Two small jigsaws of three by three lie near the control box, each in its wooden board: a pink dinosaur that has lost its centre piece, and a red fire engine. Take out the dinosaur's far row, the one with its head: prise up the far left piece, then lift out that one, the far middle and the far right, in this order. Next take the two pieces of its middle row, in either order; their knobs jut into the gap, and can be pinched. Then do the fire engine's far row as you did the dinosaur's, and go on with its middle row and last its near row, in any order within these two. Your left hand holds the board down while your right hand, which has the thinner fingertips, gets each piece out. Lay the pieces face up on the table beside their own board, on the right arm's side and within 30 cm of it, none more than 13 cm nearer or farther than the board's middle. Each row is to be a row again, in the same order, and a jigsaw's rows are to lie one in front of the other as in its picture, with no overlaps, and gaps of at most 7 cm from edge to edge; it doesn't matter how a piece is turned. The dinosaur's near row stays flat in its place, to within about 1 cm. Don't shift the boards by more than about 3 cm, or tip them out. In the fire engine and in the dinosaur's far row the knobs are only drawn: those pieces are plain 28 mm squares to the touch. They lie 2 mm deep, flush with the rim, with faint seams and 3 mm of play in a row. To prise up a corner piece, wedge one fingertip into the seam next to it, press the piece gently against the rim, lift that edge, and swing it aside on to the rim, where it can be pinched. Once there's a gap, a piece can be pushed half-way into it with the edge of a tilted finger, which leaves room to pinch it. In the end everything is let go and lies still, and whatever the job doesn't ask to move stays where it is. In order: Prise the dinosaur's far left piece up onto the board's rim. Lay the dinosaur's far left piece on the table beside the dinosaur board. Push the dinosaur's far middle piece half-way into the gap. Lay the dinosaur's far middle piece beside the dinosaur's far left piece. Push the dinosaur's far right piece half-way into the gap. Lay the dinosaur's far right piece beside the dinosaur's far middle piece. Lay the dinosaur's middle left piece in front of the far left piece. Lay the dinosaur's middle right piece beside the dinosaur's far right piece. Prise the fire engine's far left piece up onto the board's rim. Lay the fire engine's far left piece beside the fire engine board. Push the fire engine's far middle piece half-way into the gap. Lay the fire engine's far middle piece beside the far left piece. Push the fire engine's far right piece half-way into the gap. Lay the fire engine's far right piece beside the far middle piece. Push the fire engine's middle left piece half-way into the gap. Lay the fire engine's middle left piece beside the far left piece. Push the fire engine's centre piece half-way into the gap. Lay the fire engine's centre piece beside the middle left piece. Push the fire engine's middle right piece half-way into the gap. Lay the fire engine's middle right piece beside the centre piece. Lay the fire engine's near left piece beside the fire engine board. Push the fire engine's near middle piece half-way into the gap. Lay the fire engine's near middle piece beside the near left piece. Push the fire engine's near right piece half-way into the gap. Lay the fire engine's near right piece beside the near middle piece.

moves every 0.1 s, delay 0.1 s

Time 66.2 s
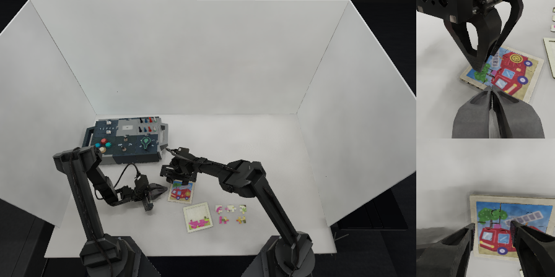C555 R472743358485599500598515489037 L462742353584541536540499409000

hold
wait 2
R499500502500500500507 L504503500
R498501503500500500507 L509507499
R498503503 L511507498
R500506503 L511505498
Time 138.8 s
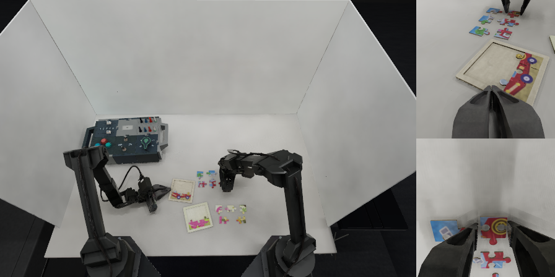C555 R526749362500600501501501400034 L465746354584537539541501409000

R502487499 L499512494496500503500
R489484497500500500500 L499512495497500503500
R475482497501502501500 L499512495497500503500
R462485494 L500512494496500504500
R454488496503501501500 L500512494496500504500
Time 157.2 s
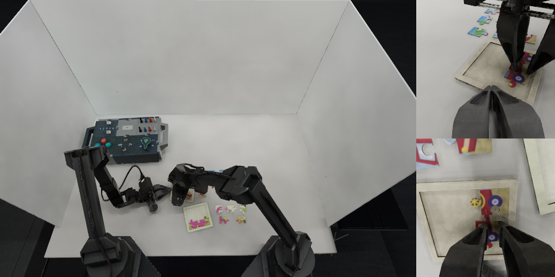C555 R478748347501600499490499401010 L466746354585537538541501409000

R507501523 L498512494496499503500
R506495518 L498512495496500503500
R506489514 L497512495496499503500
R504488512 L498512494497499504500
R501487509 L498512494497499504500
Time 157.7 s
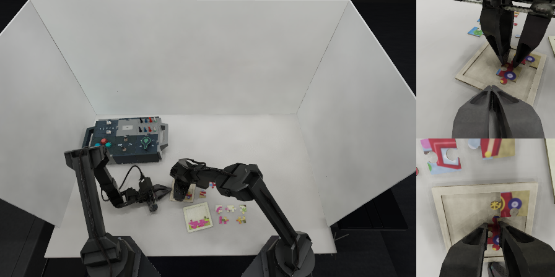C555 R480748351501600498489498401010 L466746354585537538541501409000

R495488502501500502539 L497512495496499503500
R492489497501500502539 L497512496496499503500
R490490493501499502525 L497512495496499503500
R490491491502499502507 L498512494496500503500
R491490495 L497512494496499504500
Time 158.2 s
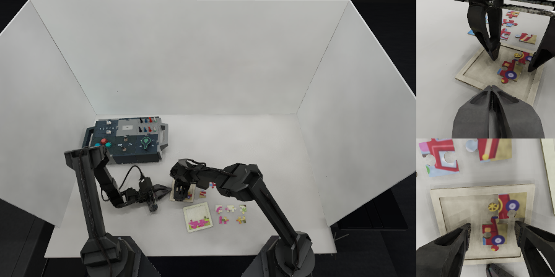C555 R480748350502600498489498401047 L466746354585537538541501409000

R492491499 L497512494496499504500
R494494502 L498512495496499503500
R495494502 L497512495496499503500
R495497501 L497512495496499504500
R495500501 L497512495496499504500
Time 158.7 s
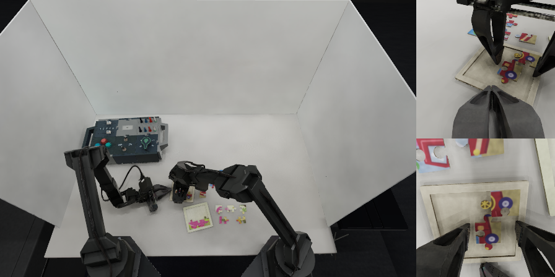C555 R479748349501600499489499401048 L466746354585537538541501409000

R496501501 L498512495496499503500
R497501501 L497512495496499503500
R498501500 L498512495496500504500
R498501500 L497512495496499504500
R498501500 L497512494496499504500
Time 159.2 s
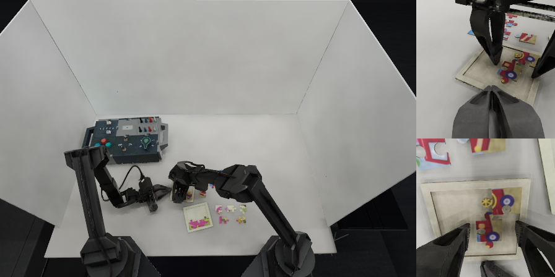C555 R478748349500600499489500401048 L466746354585537538541501409000

R498501500 L498512495496499503500
L497512496497499504500
L497512495496499503500
L497512495496499503500
R498501500500500500472 L497512495497499504500
R498501500500500500472 L498512494496499503500
R500501502500500500483 L498512495496500503500
R501501504500501500494 L497512495497499503500
R501501504500501500494 L498512494497499504500
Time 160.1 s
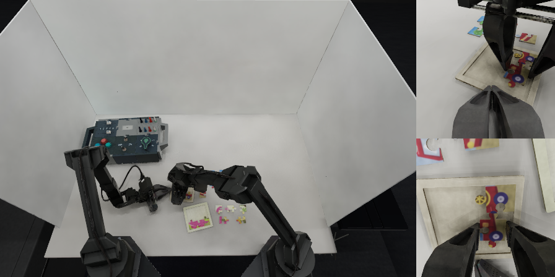C555 R477748347500600499490499401027 L466746354585537538541501409000

R501501504500501500494 L498512494496499503500
R498494506500501500504 L498512495496499503500
R495487507 L498512495496499504500
R502483507 L498512495496499504500
R510482507501499502500 L497512495496499503500
R524483507501498502500 L497512495496499503500
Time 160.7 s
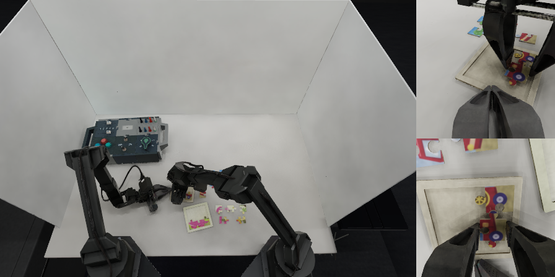C555 R478748347502600498490498401027 L466746354585537538541501409000

R533483506502497503500 L497512495496499503500
R526486506502498503500 L498512494496499503500
R527488505502498502500 L497512494496499504500
R532489504501497502500 L498512494496499503500
R535489504501497502500 L498512495496499503500
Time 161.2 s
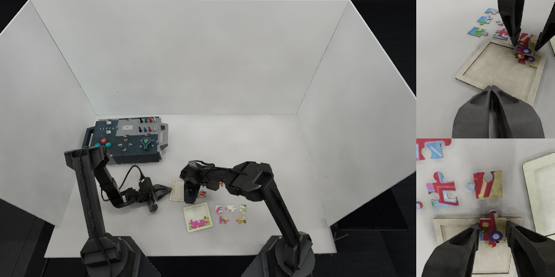C555 R491746347502600498494498400027 L466746354585537538541501409000

R537490505502497502500 L498512495496499504500
R536492503502497502500 L498512495496499504500
R533493503501497502500 L497512495496499503500
R523493504 L497512495496499503500
R518497504 L497512495496499504500
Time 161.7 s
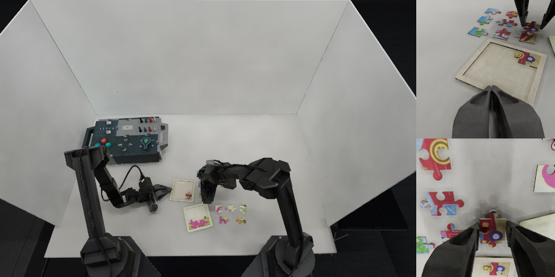C555 R507745348501600498499498400027 L466746354585537538541501409000

R515499503502499501500 L497512495496499504500
R514500503502498501500 L498512494496499503500
R512499504 L498512494496499503500
R509497505 L498512495496499504500
R505498504 L498512495496499504500
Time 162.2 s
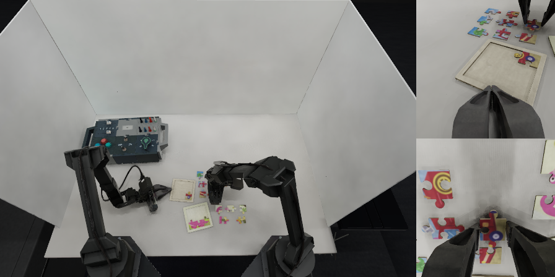C555 R514747347501600499501499400027 L466746354585537538541501409000

R502500504 L497512495496499503500
R500500504 L497512495496499503500
R501502503 L497512495496499504500
R501505502 L497512495496499504500
R502506501 L498512494496499503500
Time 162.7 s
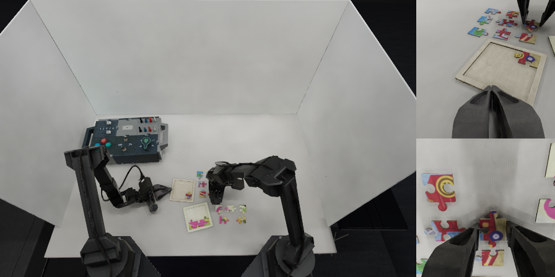C555 R514748348500600500501500400027 L466746354585537538541501409000

R502504501 L498512495496499503500
R502503501 L498512495496499504500
R502503501 L498512495496499503500
R502503501 L497512495496499503500
R502503501 L498512495496499503500
R502503501 L497512495496499503500
R502503501 L498512495496500504500
R502503501 L498512494496499503500
R502501501499499500514 L498512494496499504500
R502500501499499500512 L498512494496500503500
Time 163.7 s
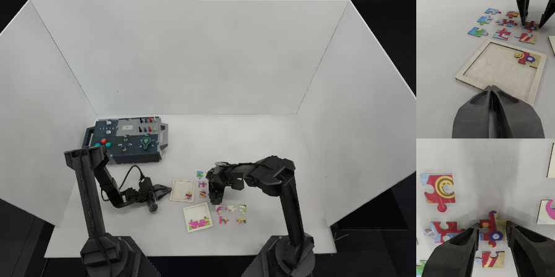C555 R514749348500600500501500400029 L466746354585537538541501409000

R503493501499500500507 L497512495496499503500
R502485500 L498512494496499503500
R490483500 L498512494496499503500
R478482501501502501500 L498512495496500503500
R464486501501503501500 L498512495496500503500
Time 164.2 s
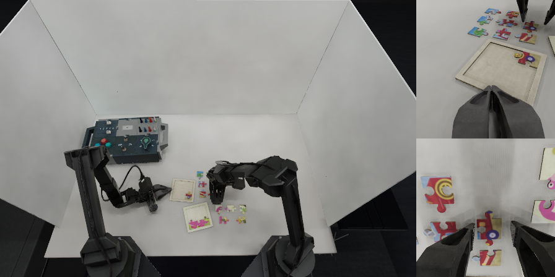C555 R515747348501600498501498400038 L466746354585537538541501409000

R454489502502502502500 L498512494497499504500
R462494501 L498512494496499504500
R464497500501502501471 L497512495496499503500
R460497501501504501472 L498512495496499503500
R465497501500502501484 L497512495496499503500
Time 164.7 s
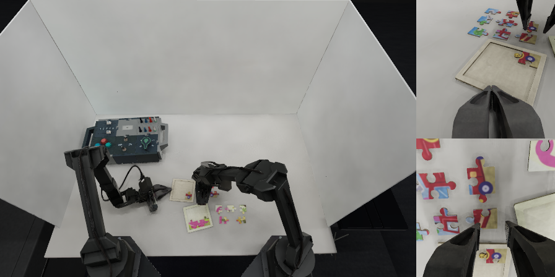C555 R499744346501600499496499400018 L466746354585537538541501409000

R467500500501501501500 L498512494496499503500
R470505501 L498512494496499503500
R475505502501501501500 L498512494496499503500
R479502502 L497512495496499503500
R487503504 L497512495496499503500
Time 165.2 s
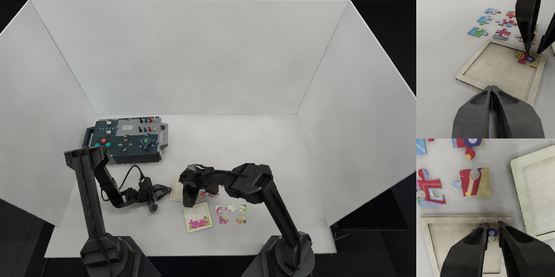C555 R488747344501600499494499400009 L466746354585537538541501409000

R492504504 L497512495497499504500
R495501510 L498512494496499503500
R498500515 L497512495496499503500
R500500520 L497512495496499503500
R502500525 L497512495496499503500
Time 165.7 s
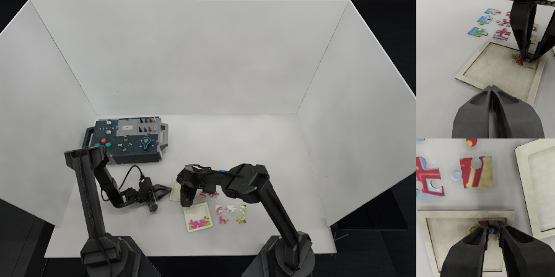C555 R486748345501600499494499400009 L466746354585537538541501409000

R504500524 L498512494496499503500
R506500522 L498512494496499503500
R505495516 L497512494496499504500
R504489513 L497512495496499504500
R502488510 L497512495496499503500
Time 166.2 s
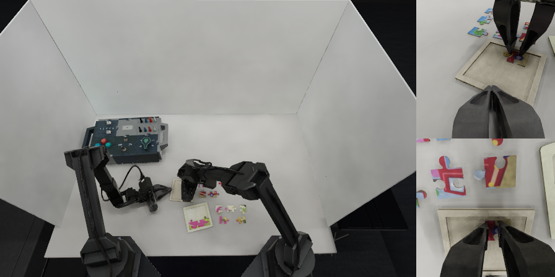C555 R487748351500600499494499400009 L466746354585537538541501409000

R499487508 L498512495496499503500
R495488502501501502540 L497512495497499504500
R492489497501501502540 L498512494496499503500
R491490495502500502526 L498512495496500503500
R490490493502500502507 L497512495496499504500
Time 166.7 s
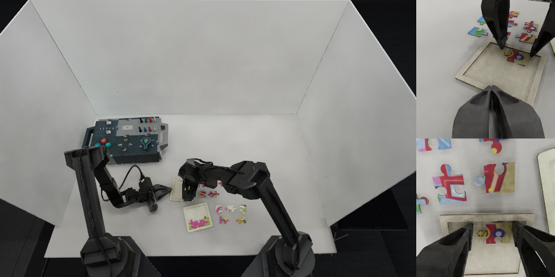C555 R488748350502600498493498400044 L466746354585537538541501409000

R492492497 L498512494497499504500
R494494501 L498512494496499503500
R496495503 L498512494496500503500
R496497503 L497512495496499504500
R497500503 L498512494496499503500
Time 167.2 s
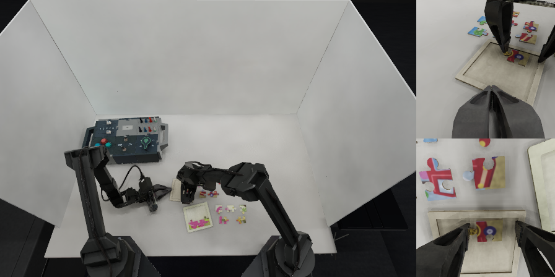C555 R486748348501600499493499400048 L466746354585537538541501409000

R497501502 L498512495496499503500
R498501502 L497512495496499504500
L497512495496499504500
L498512495496499503500
L498512494496500503500
L498512495496499503500
L498512494497499504500
L498512494497499504500
L498512495496500503500
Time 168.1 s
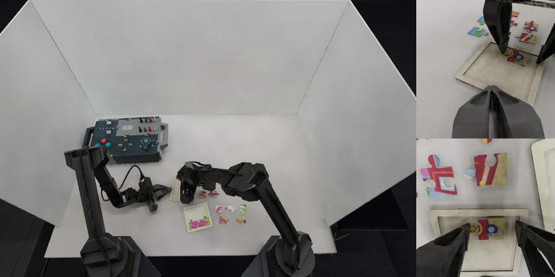C555 R486748348500600499493499400048 L466746354585537538541501409000

R500501500500500500472 L497512495496499503500
R500501500500500500472 L498512494496500503500
R500501502500500500483 L498512494496500503500
R501500504500501500494 L498512494496499503500
R502501503500501500494 L498512494496499503500
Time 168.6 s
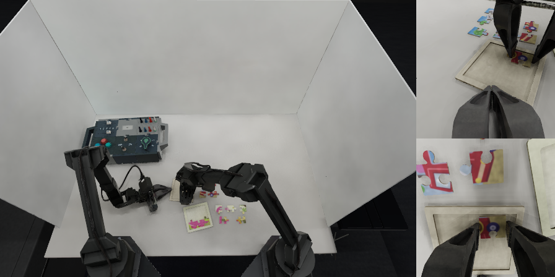C555 R485748347500600499494499400027 L466746354585537538541501409000

R502501503500501500494 L498512494496499503500
R499494505500501500504 L498512494496499503500
R496487506 L497512495496499503500
R504483506 L497512495496499504500
R511480506501500502500 L497512495496499503500
R524482507502498502500 L498512495496499503500
R535486506502498502500 L497512495496499503500
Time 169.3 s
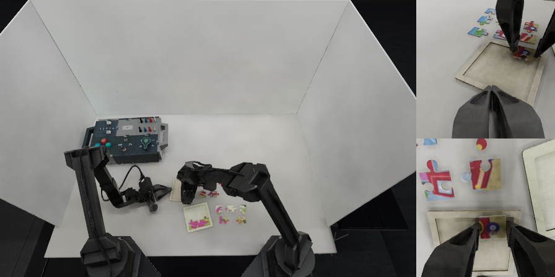C555 R488746347502600498494498400027 L466746354585537538541501409000

R531489506 L497512494496499504500
R532489505501499502500 L497512494496499504500
R535490504501498502500 L497512495496499503500
R540490503501498502500 L498512495496499503500
R527491504 L497512495496499503500
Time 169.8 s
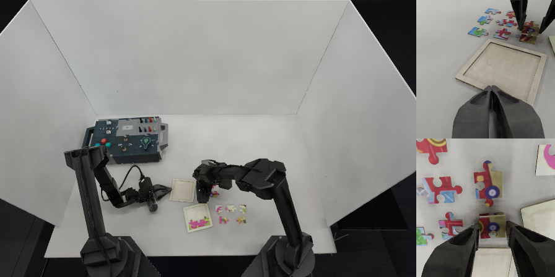C555 R504745348501600498497498400027 L466746354585537538541501409000

R527492504502499502500 L497512494496499504500
R531494502501498501500 L497512494496499504500
R535494502501498501500 L498512495496499503500
R529494504 L498512495496499503500
R523497504 L497512495496499504500
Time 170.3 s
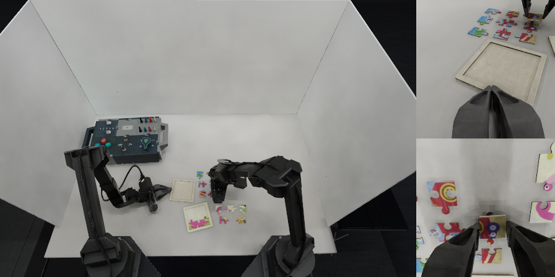C555 R518745348501600498499498400027 L466746354585537538541501409000

R519501502501499501500 L497512494496499504500
R517501503 L498512495496499503500
R515501503 L498512495496499503500
R512500503501499501500 L497512495496499504500
R507501503 L497512494496499504500
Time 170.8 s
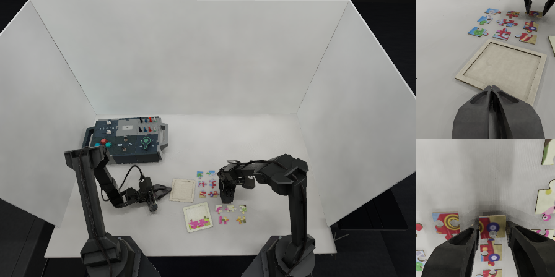C555 R526747348501600498500498400027 L466746354585537538541501409000

R504503502 L498512495496499503500
R502502502 L498512495496499503500
R502505500 L497512495496499504500
R503508499 L498512494496499503500
R503507499 L498512495496499503500
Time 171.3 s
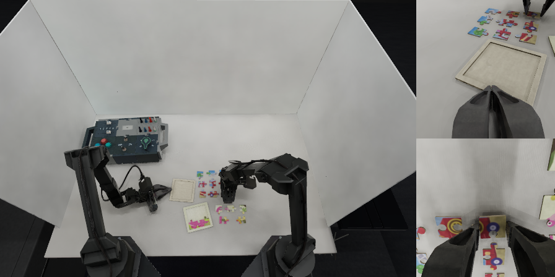C555 R526748349499600500501500400027 L466746354585537538541501409000

R503505499 L497512495496499504500
R503503500 L497512495497499504500
R503503500 L498512495496499503500
R503503500 L498512495496499503500
R503503500 L497512495497499504500
R503503500 L498512494496499503500
R503503500 L497512495496499503500
R503503500 L497512495496499504500
R503501500500500499514 L497507495497499504500
R503500500500500499512 L497503495496499503500
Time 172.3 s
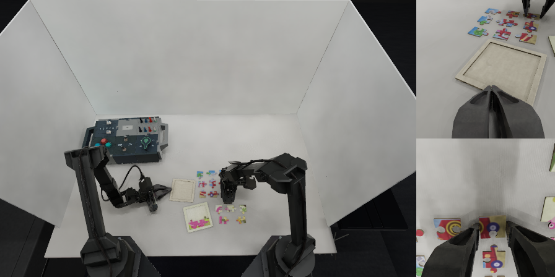C555 R526749349499600500501500400029 L466746354585537538541501409000

R503493499499500499507 L497495495496499503500
R502486498 L497487496497499503500
R503475502499500500530 L495480500498500502540
R503466507501500501530 L495475506500500500540
R504462510501500501517 L495479507500500500540
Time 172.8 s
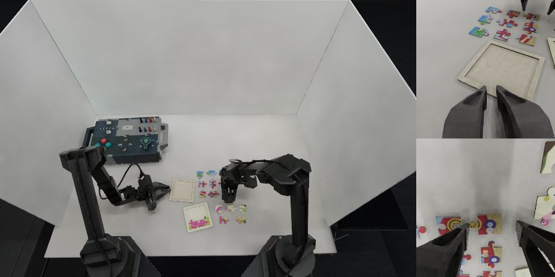C555 R527746349501600499501499400050 L465744354583541537541499409011

R505464510 L496484506500500500536
R503468511 L497488505501500500523
R501472512 L497490505501500500509
R500477511 L498492505
R500480511502500502500 L498493506
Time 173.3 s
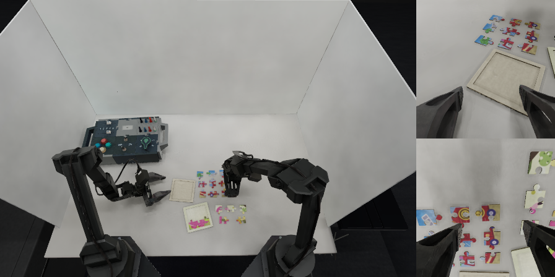C555 R529734350502600497502497400067 L463738356583541537541498409066

R499481510502500502500 L498493506
R499483510503501502500 L498493505
R499484510503500502500 L498494505
R499485510 L498494505
R499485510 L499494506
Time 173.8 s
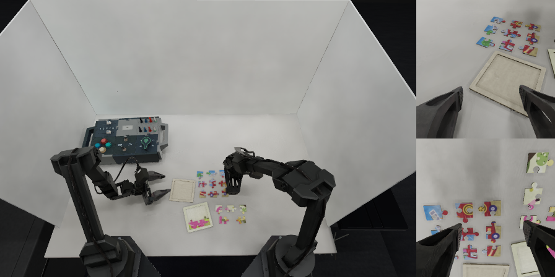C555 R530729351501600498502498400067 L463736357584541536541498409066

R499485510 L499494506
R499486509 L499495505
R499489509 L499495504
R499491508 L499496504
R498492508 L499496503
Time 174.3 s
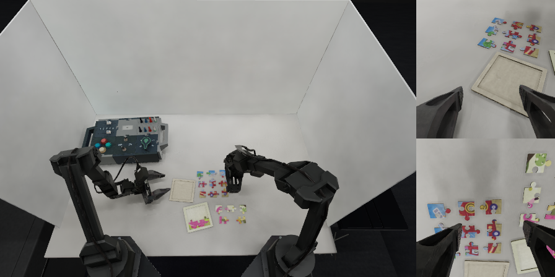C555 R530727351501600498502498400067 L463736358583541536541498409066

R498492508 L499496503
R498492508 L499497502
R499494506 L499498501
R499496504 L500499501
R499498502
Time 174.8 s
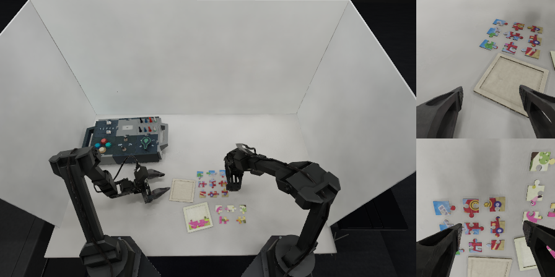C555 R530725353500600499502499400067 L462735358583541537541499409066

hold
hold
hold
hold
hold
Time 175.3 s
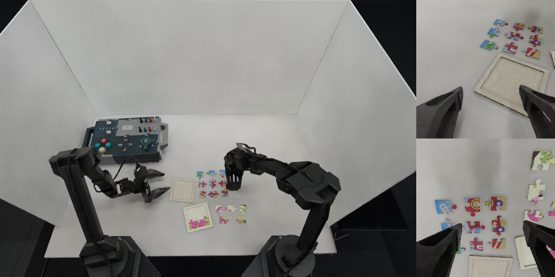C555 R530725353500600500502500400067 L462735359583541537541499409066

hold
hold
hold
hold
hold
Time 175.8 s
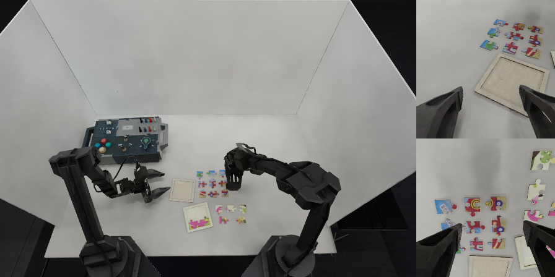C555 R530725353500600500502500400067 L462735359583541537541499409066

hold
hold
hold
hold
hold
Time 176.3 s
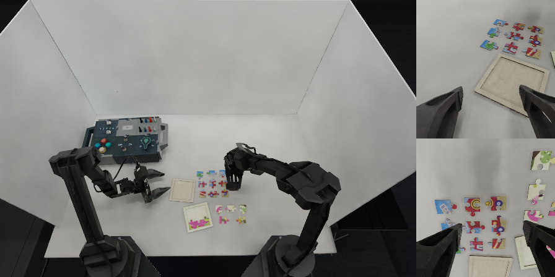C555 R530725353500600500502500400067 L462735359583541537541499409066

done
